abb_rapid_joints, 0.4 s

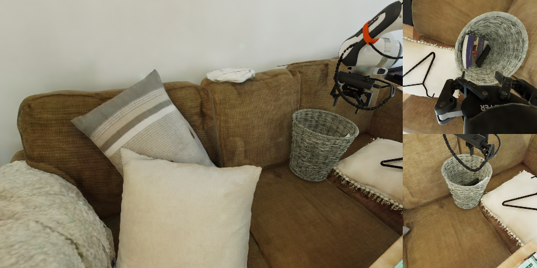R joints -18 36 -15 -105 12 140 35, 552 -337 346, 0 0 -100, 97 26 0, 88. Camera 60 699 842, 70 -44 -56, -51 -86 3
MoveAbsJ [-17.7,35.8,-14.6,-105.2,12.5,139.6,34.9], vmax, fine, tool0;
g_MoveTo 87.6;

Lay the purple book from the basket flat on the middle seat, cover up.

MoveAbsJ [-16.7,42.6,-15.0,-99.2,10.0,131.0,39.7], vmax, fine, tool0;
